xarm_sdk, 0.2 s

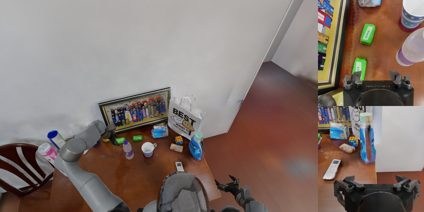R 305 -334 168, 78 24 -57, 28 -96 -2, 102. L 597 406 122, 24 -24 -94, -92 -37 -14, 71. Camera -106 50 1297, 68 2 -73, 2 -100 -2
right.set_servo_cartesian([304.8, -333.8, 167.6, -177.6, -54.9, 14.1])
right.set_gripper_position(850)
left.set_servo_cartesian([596.6, 406.2, 121.7, -171.6, -18.1, -70.5])
left.set_gripper_position(595)

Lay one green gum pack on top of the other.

left.set_servo_cartesian([616.3, 417.4, 112.8, -171.3, -12.8, -72.1])
left.set_gripper_position(588)
